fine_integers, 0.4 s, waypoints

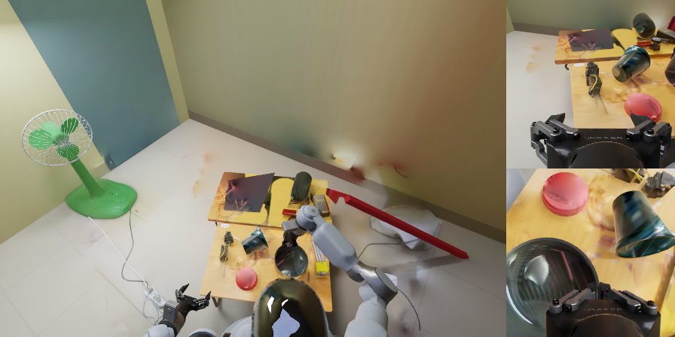R 524 -56 93, 3 30 -95, 95 30 12, 6. L 300 313 161, 79 -24 -57, -28 -96 2, 102. Camera -128 44 1321, 70 3 -72, 2 -100 -3
52356,-5605,9260,-17240,-24057,-3919,649,29983,31290,16078,26331,-3634,13784,10180

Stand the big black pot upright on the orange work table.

52335,-6064,6145,-17130,-23222,-1169,12,29983,31290,16078,26331,-3634,13784,10180
